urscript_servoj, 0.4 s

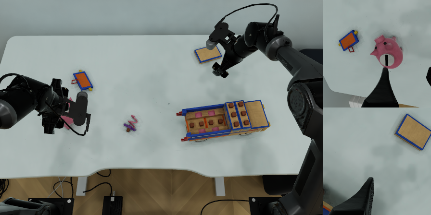R joints 7 123 -89 9 43 -50, 479 -215 147, 27 12 -95, 75 -64 14, 99. L joints -10 84 -43 14 39 72, 280 286 188, 25 6 -97, -97 8 -24, 59. Camera -3 6 854, 40 -1 -92, 0 -100 1
servoj([0.1268, 2.1479, -1.5603, 0.1617, 0.7541, -0.8667]) # right
rq_move(2) # right
servoj([-0.1807, 1.4737, -0.7522, 0.2502, 0.6823, 1.2493]) # left
rq_move(105) # left

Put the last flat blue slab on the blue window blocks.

servoj([0.1175, 2.3389, -1.7099, 0.2435, 0.5717, -0.6350]) # right
rq_move(0) # right
